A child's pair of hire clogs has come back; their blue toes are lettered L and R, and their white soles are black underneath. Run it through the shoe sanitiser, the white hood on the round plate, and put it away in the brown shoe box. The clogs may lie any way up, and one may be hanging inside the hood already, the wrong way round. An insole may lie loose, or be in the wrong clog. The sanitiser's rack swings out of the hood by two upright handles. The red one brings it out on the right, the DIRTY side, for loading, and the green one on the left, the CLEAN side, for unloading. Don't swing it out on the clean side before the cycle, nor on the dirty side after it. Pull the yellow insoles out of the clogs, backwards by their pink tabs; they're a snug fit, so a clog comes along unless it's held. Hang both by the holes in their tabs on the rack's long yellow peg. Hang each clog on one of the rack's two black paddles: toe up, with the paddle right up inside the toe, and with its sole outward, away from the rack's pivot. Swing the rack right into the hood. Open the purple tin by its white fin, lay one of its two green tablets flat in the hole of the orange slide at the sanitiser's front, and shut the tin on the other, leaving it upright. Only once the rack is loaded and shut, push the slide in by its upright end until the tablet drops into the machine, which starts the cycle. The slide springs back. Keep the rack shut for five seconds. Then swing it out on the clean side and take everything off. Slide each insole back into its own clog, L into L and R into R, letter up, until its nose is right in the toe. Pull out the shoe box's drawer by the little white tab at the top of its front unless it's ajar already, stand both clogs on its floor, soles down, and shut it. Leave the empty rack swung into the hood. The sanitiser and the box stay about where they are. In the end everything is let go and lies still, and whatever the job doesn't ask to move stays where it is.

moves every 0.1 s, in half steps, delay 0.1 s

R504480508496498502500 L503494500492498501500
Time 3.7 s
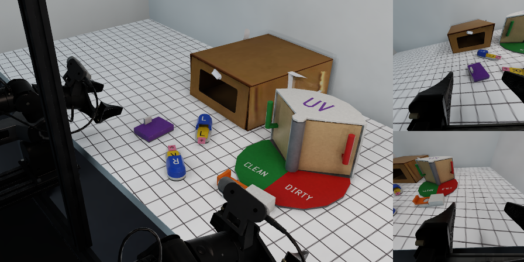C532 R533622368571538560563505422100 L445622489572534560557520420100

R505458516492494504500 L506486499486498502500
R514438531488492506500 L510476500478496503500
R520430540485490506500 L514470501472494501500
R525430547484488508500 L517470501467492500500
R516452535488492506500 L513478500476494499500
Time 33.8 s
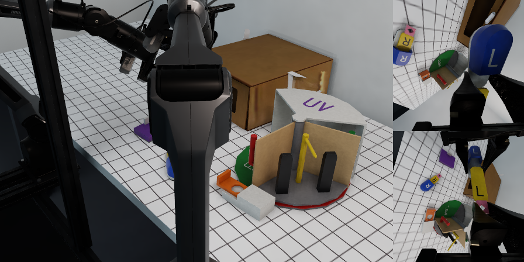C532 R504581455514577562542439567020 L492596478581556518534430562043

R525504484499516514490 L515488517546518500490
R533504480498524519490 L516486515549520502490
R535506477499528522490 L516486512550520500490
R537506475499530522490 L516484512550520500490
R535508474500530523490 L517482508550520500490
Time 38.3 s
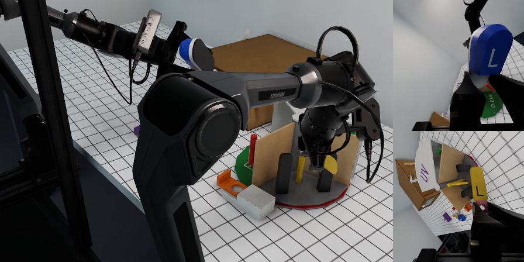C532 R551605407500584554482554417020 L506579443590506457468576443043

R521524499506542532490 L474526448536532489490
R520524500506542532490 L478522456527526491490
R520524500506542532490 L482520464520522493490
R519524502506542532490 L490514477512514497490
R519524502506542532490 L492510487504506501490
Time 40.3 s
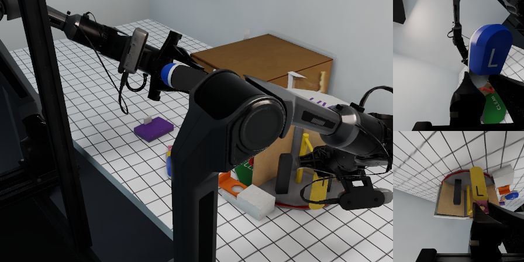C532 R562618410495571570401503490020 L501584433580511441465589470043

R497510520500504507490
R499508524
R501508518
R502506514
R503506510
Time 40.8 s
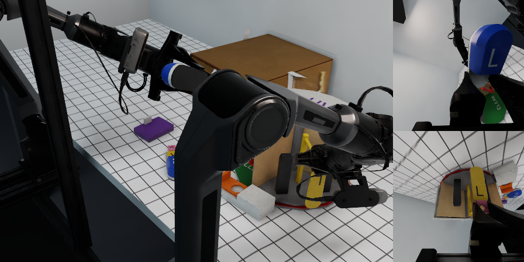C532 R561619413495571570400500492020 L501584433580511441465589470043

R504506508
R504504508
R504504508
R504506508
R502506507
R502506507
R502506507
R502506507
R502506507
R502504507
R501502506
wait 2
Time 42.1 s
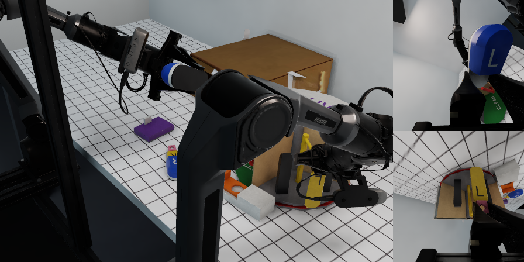C532 R561619414494571570400499493020 L501584433580511441465589470043

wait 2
R500500503501502498490
R499500504501506498490
R500500507501506498490
R497500508
R493498510
R493498510
R494498511
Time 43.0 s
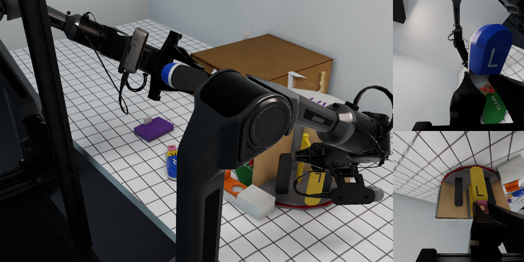C532 R562620416497571570400500495020 L501584433580511441465589470043

R498498513
R499498514
R500498513
R500500513
R500500513
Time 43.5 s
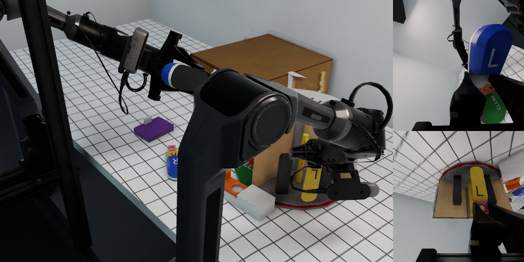C532 R561619419496571570400500495020 L501584433580511441465589470043

R499500514
R499500514
R500500513
R500500513
R500500510
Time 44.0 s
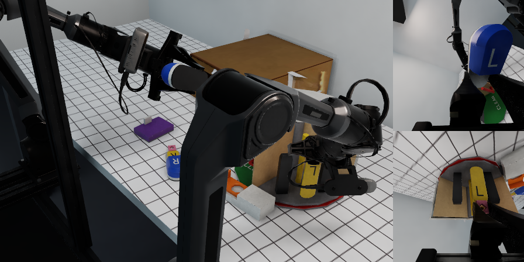C532 R560619422496571571400499495020 L501584433580511441465589470043

R500500507
R499502504
hold
hold
hold
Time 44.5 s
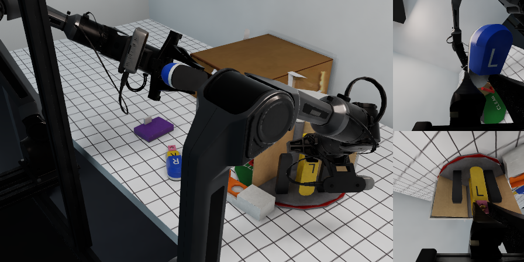C532 R560619423496571571400499496020 L501584433580511441465589470043

hold
R499502504
R500500510 L498498499499502502490
R500500523500500497490
R499500532
R501500536
R501500536
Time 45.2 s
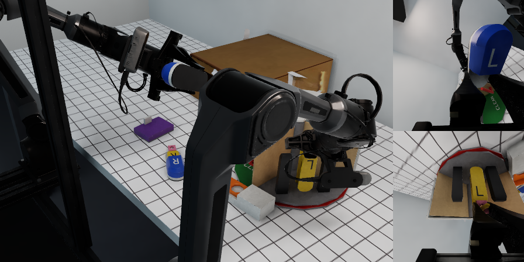C532 R560619427497571571400500496020 L501584433580511441465588469043

R499500537
R499500537
R500500530 L498496499
R500500523500498497490 L500496500
R502500511
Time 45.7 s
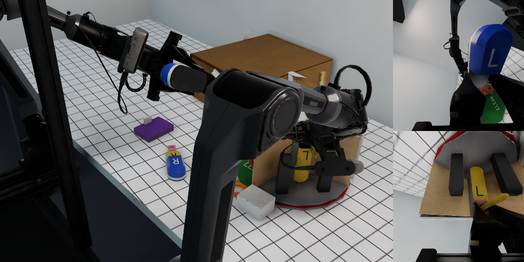C532 R560619435497571571400500495020 L500584433579512440464588470043

hold
R502500501498500499514
R502500501498500499513
R503500500500500500510
hold
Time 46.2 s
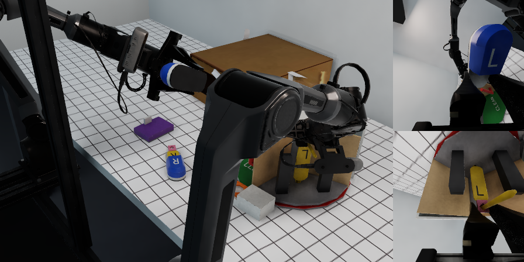C532 R560619436497571570400501495031 L500583433579511440464588470043

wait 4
R500490487
R501480478
R501466463
R494454452
R472452464502488494500
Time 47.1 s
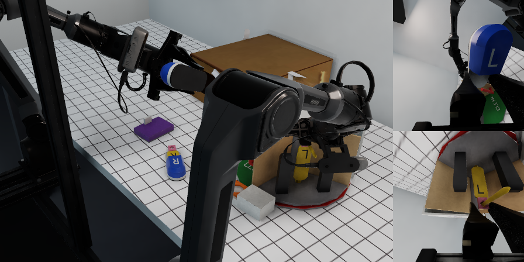C532 R561616434498570571400502496031 L500583433579511440464588470043

R453456479507478490500
R432458494512468484500
R420456499516462479500
R438468503514472485500
R432466504515470484508
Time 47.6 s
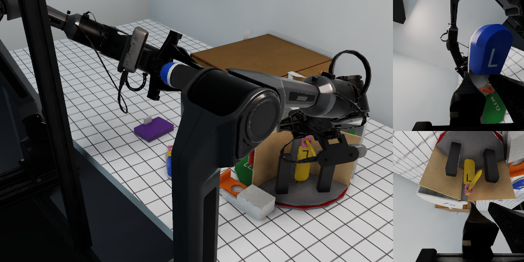C532 R553607430494566575402512482031 L500583433579511440464588470043

R425462503516468482508
R414454500521462476509
R410452499524460475505
R410452497525460474508
R409454494525462474506
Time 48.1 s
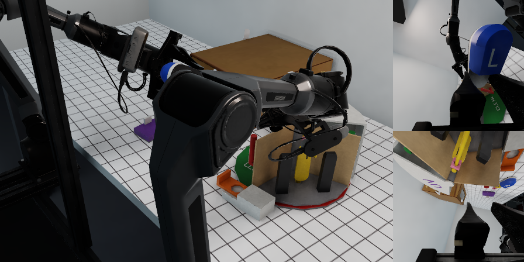C532 R540599431486557581411529464045 L500583433579511440464588470043

R412454491525464474508
R411456488528464473505
R414456485528464473508
R414456485529464472506
R416458481531466473507
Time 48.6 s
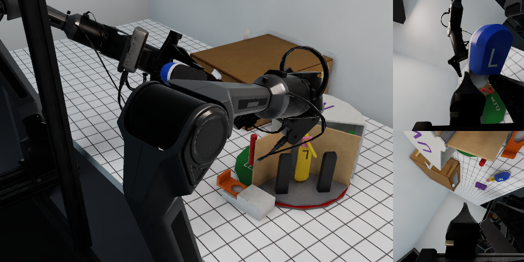C532 R524590429477546586429552453058 L500583433579511440464588470043

R416458479532468471500
R418460475532470471500
R424462475531472473500
R442472481523478480500
R451478482521482483500
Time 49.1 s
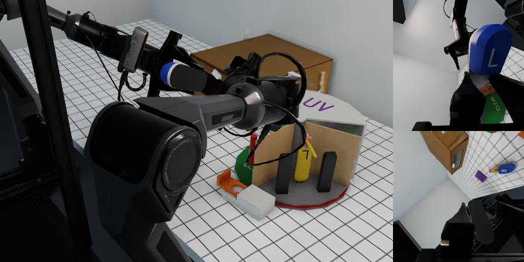C532 R510582425468534589451574454063 L500583433579511440464588470043

R456480482518484486500
R456482482518484486500
R461482483516486489500
R465486486513488490500
R470488487512490491500
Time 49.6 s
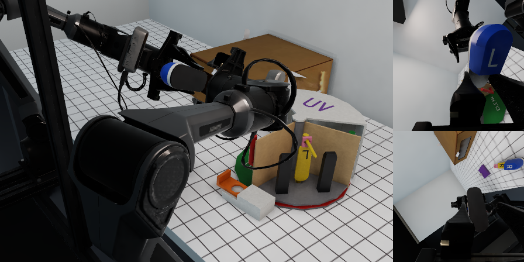C532 R503579423464527589462583459063 L500583433579511440464588470043

R471488488510490493500
R472490487510490493500
R472490487510490493500
R474492488509490494500
R480494490505492496500
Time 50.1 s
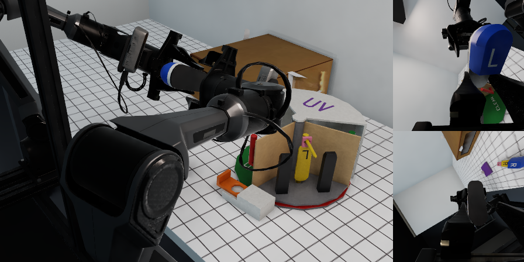C532 R500577422462524589467587463063 L500583433579511440464588470043

R483496492504494498500
R486496495
R486496495
R488496493
R488496493
R489498494
R489498494
R489498494
R486498495
R486498495
R489498494
R491498496
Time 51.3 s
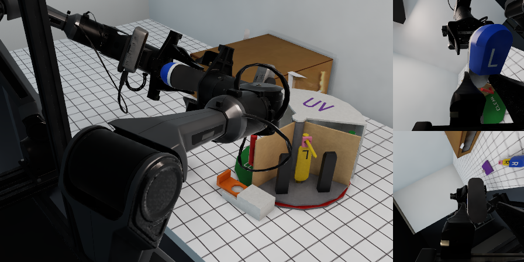C532 R499577421461523589469588463063 L500583433579511440464588470043

R491498496
R492498497
R491498496
R491498496
R492498497
R492498497
R491498496
R492498497
R492498497
R486500502
R480500510
R477502517501496498500
R482506524
R486506525
R491504526
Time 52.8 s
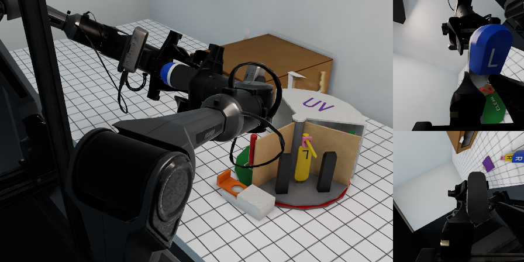C532 R494577423458523588470588463063 L500583433579511440464588470043

R493502522
R496502522
R498502519
R497502518
R497502518
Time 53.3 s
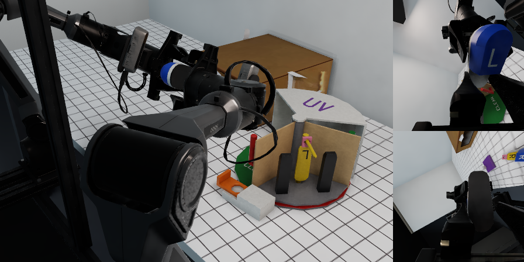C532 R493579427458523588470588463063 L500583433579511440464588470043

R498500513
R500498510
R502498507
R502498507
R501498506501500498460
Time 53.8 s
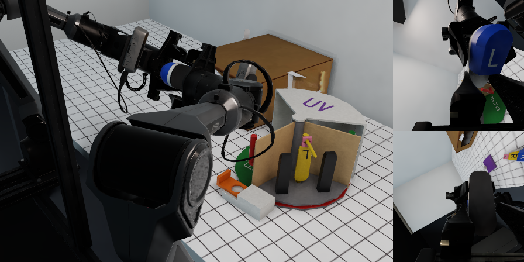C532 R492579428458523588470588463063 L500583433579511440464588470043

R502498504501500498460
R500500503501500498460
R500502503500500497460
R500502503500500497460
R500502503500500497460
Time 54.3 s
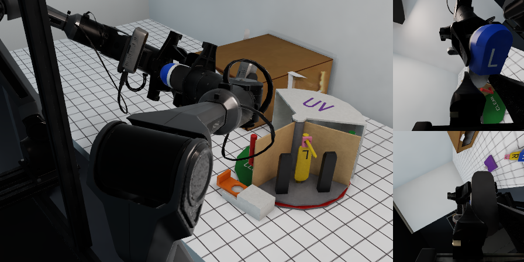C532 R492578428458522588470588463046 L500584433579512440464588470043

hold
hold
hold
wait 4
L500500500500500500516
L500500500500500500516
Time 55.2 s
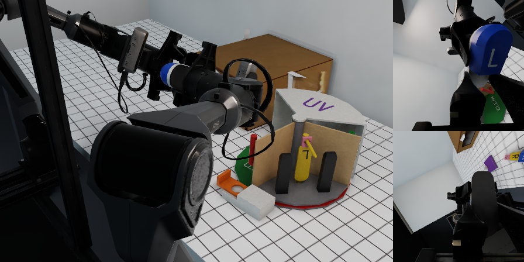C532 R492578429459523588470588463046 L500584433579511440464589470045

L500500497500500500510
R498496499
R498494499 L498504499
R498496499 L498504499
R498496499 L498504499
R498496499 L498504496
R498496499 L489504504
R498496499 L482502511
R498496499 L466500522
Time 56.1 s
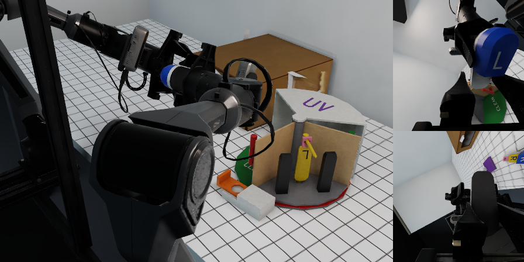C532 R492579429459524588472588463046 L500583434580510440465588468057

R500498497 L451500531
L452504526
L458512516505504504500
L472522507500500510500
L482530501496496515500
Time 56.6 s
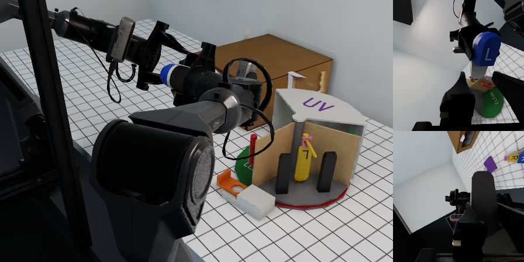C532 R492579429459523588471588463046 L494580440580509441466588467057

R516508502497502508490 L487542500489486524500
R532516507493504515490 L491552506484478531500
R556522510489508524490 L494554508483476532500
R573526510487512530490 L496550509483476529500
R571522509489514532490 L496542509485480523500
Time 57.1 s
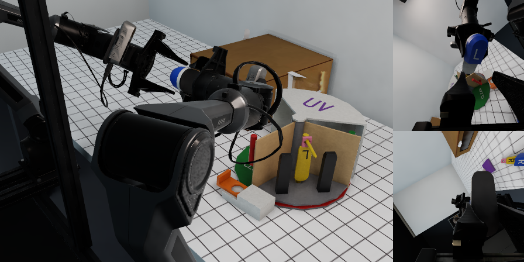C532 R498582430460524589464585461046 L492586441585516449458578454057

R575512504491516531490 L496540509483480522500
R579506502495516529490 L496540509483480522500
R581502499497518528490 L496538509483480522500
R584496496498520526490 L497538510486480522500
R586492493499522527490 L496538512486480522500
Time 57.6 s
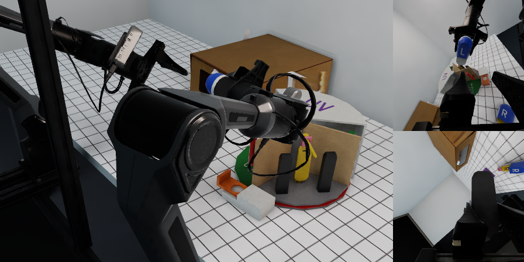C532 R515586430468523592444574462046 L492591443589522459456564438057

R587490491499522527490 L496538512484480521500
R588492487499524524490 L496536512484480521500
R588490484497524523490 L496536512484480521500
R586490483497524523490 L496534512484480521500
R587494481496526525490 L495536514483478519500
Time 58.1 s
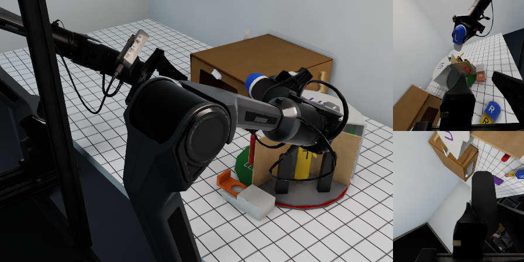C532 R534585428482521596427563473046 L492596445591528469458549424057

R586502480495526524490 L495536514483478519500
R577504481493522522490 L495534514485478519500
R579514482490522523490 L495534514485478519500
R583524483488524526490 L496534515483476519500
R574526486489522524490 L498530513485480516500
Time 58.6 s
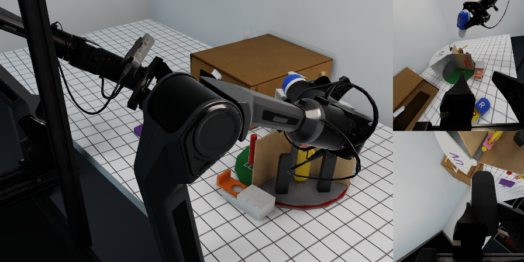C532 R550586424495524597415550484046 L492601447591535479466533412057

R571536486487520528490 L498530513484478518500
R570546488485518529490 L498534513484476521500
R560544490487516528490 L499530512487480518500
R554554491485514529490 L500528513487478518505
R552564494484512531490 L502526511484478518505
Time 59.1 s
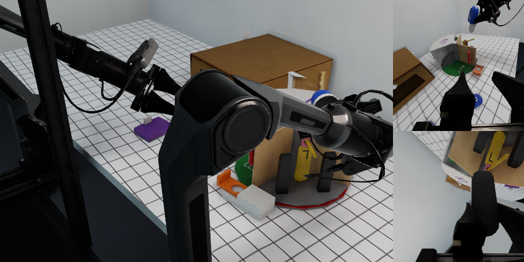C532 R563594422502532595406532491046 L492605450590543488479516404058

R545558494485510529490 L501524508488480516500
R539566495485508529490 L500524510488478516500
R535574494486508532490 L501526508487476518500
R531568496487506530490 L501524508488478516500
R523564500488504529490 L501526508487476518500
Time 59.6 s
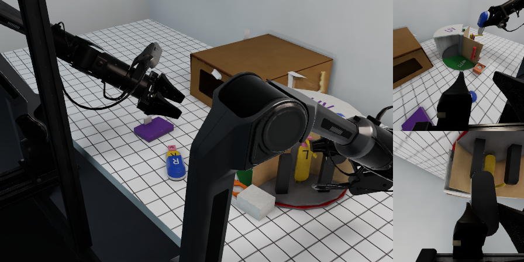C532 R570608421499542591401512493046 L492608451586551496495501400061

R519558505489504524490 L501530508484472521500
R509540522492502517490 L500532507483468522500
R503526540497502510490 L498534509482464524500
R500518540 L497534508482464524500
R499514532 L495534506482464524500
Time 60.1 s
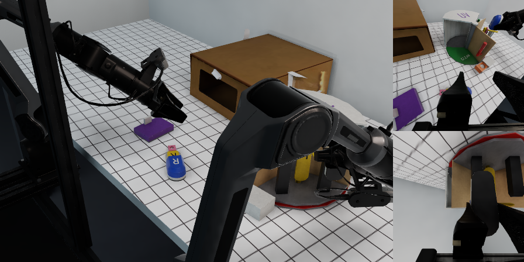C532 R572618425495547588400500494046 L492613452579562506519486403061

R502508517 L493534502485464523505
R507504508 L492534501485464523505
R506500505 L492534501486464525500
R505498504 L490534500486464525500
R504498505 L490534497486462525500
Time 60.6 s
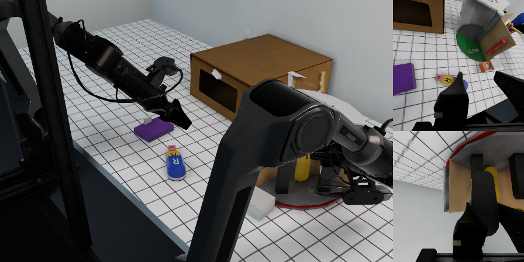C532 R572619427494547588400499495046 L492619452565574515548476415066

R502498504 L488534499487462523500
R502498504 L487534498489462524500
R503498502 L487534498489464524500
R503498502 L485534496489464524500
R503498502 L485534496489464524500
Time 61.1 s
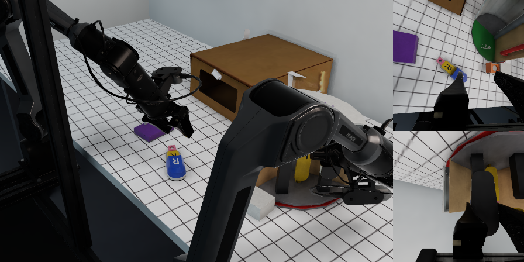C532 R572619428494547588400499495046 L490625450547586521573474437066

R503498502 L485534496491462526500
R503498502 L487534498491462526500
R503498502 L486534499492462524500
L486534499492462524500
L488532503492462524500
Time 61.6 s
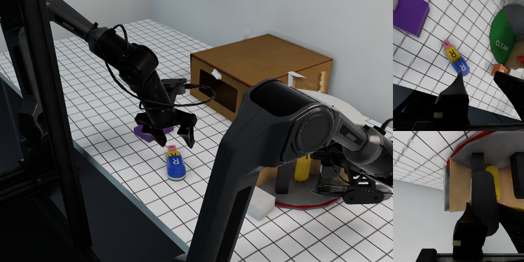C532 R572619428495547588400499495046 L489631447529594521591480464066

L489532504489462524500
L490530507489460524500
L491528508490464523500
L491522508495474516500
L493520510496478515500
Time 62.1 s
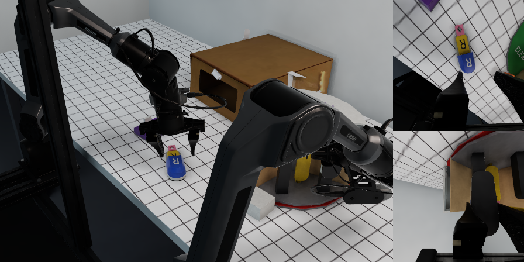C532 R572619428495547588400499495046 L489636445510598516599490494066

L494520511495478516500
L493520512495476516500
L493518512495478516500
L492516511496480515500
L492512511499490512500
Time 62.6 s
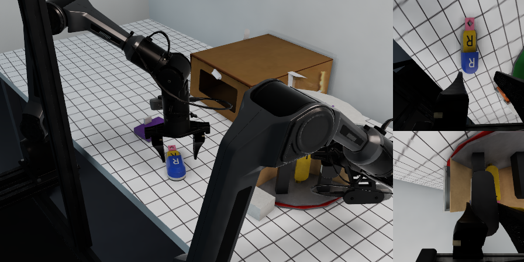C532 R572619428495547588400499495046 L490640446501599510599498512066

L490508510501498508500
L490506510504502508500
L490506510505504506500
L489506512505504506500
L489504512505504506500
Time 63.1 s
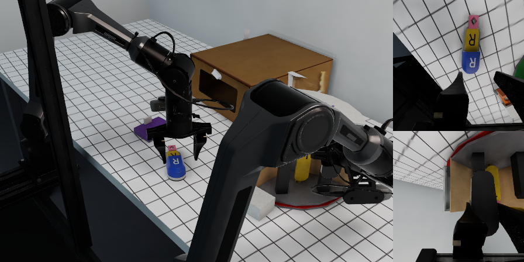C532 R572619428495547588400498495046 L490640446499600508599500517066

L490504510505504506500
L489504512505504506500
L490504510504504505500
L490506510504504505500
L489506512505504506500
L490506513505504506500
L490504513505504506500
R499502502 L489514514505506504500
R498506503498498499490 L488522516503506502500
R498512503 L485538519501508498500
R498518503 L484548521502510497500
R499526502 L487548518502510497500
R500534500 L489542514501510498500
R498544499 L489538514504510501500
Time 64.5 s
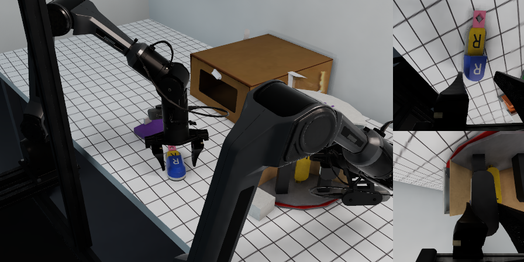C532 R572621429494547588400498495046 L489647447502600507598497517066

R497550498 L489538514505508504500
R495546496 L488532513504508505500
R496538495 L489526512504508505500
R495524496 L488520513504508505500
R495516496 L486514512505508506500
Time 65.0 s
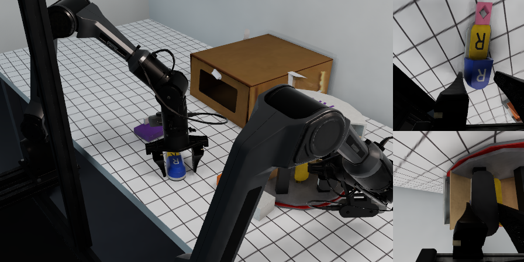C532 R572629429495547588400498495046 L490651448504600506599495516066

R495512496 L486512512505508506500
R495508496 L487510510505508506500
R495508496 L487510510505508506460
R495508496 L487510510505508504460
R495508496 L487510510505508504460
